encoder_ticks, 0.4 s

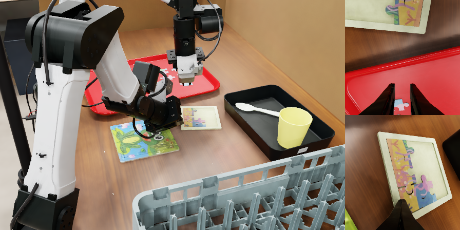R joints 52 117 52 24 22 -29, 334 85 18, 71 33 -63, 70 -45 56, 0. L joints -5 116 87 -57 -1 95, 392 211 65, 6 0 -100, -98 18 -6, 17. Camera 101 -631 570, 23 78 -58, 96 -28 0
2637,3377,2634,2323,2302,1720,0,1994,3365,3037,1394,2035,3129,17

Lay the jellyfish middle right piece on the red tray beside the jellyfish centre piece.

2640,3385,2646,2300,2306,1723,0,1901,3398,3100,1374,2033,3054,18
